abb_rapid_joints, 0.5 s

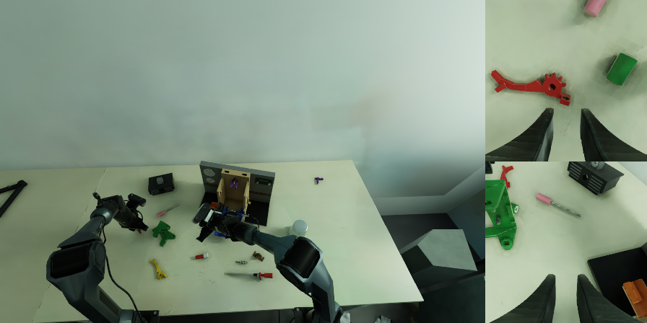R joints 48 115 -71 -78 -5 66, 349 104 122, 47 63 -62, 85 -51 12, 18. L joints 15 107 -67 -1 49 40, 350 388 72, 11 2 -99, -43 -90 -7, 25. Camera -54 -41 936, 66 -3 -75, -3 -100 1
T_ROB_R: MoveAbsJ [48.4,114.5,-71.2,-77.7,-4.6,65.6], vmax, fine, tool0;
T_ROB_R: g_MoveTo 18.0;
T_ROB_L: MoveAbsJ [15.0,107.3,-66.7,-0.8,49.3,40.3], vmax, fine, tool0;
T_ROB_L: g_MoveTo 24.5;

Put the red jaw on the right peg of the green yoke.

T_ROB_R: MoveAbsJ [46.5,118.4,-72.1,-77.4,-19.5,44.3], vmax, fine, tool0;
T_ROB_R: g_MoveTo 18.2;
T_ROB_L: MoveAbsJ [15.4,111.6,-73.7,-0.4,57.7,58.1], vmax, fine, tool0;
T_ROB_L: g_MoveTo 25.2;
